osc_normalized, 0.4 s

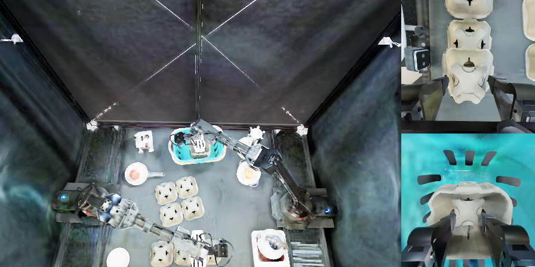R 279 -11 93, -1 -2 -100, -99 -14 1, 38. L -206 -11 102, -1 -1 -100, 100 7 -1, 60. Camera -223 -3 1254, 44 -1 -90, 2 -100 2

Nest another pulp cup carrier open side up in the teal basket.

[-0.009, -0.008, 0.165, 0.041, -0.019, -0.009, 0.28, 0.001, -0.003, -0.035, -0.010, 0.008, -0.003, -0.87]
